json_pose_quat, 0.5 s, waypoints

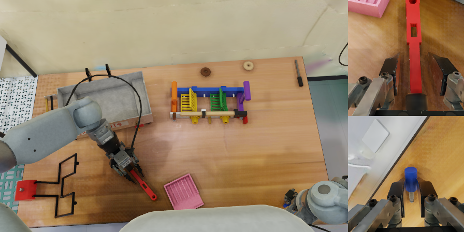R 145 -367 15, 6 -8 -100, 79 62 0, 15. L 260 144 18, -60 -46 -66, -62 78 1, 34. Camera 101 26 965, 38 -2 -92, -6 -100 0
{"right": {"position": [0.145, -0.367, 0.015], "rotation": [0.044, 0.437, 0.898, -0.020], "gripper": 0.015}, "left": {"position": [0.260, 0.144, 0.018], "rotation": [0.393, 0.302, -0.858, 0.131], "gripper": 0.034}}

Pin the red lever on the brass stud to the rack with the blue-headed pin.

{"right": {"position": [0.145, -0.368, 0.015], "gripper": 0.000}, "left": {"position": [0.257, 0.142, 0.017], "rotation": [0.394, 0.302, -0.858, 0.134], "gripper": 0.000}}
